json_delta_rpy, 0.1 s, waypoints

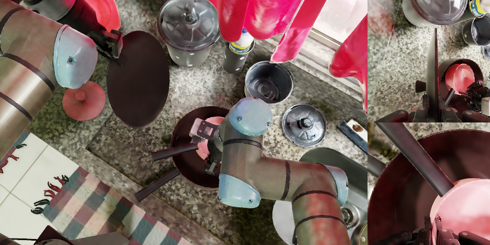R 470 110 236, -14 11 -98, 97 19 -12, 7. L 494 388 476, 11 -41 -91, 24 -87 42, 12. Camera 296 83 1108, 24 16 -96, 55 -84 0

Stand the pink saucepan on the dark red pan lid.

{"right": {"position": {"x": -0.5, "y": -1.1, "z": 52.9}, "rotation": {"roll": -0.1, "pitch": 0.1, "yaw": 0.1}, "grip": 0.00}, "left": {"position": {"x": -0.8, "y": 0.3, "z": -0.4}, "rotation": {"roll": 0.0, "pitch": -0.2, "yaw": -0.7}, "grip": 0.00}}
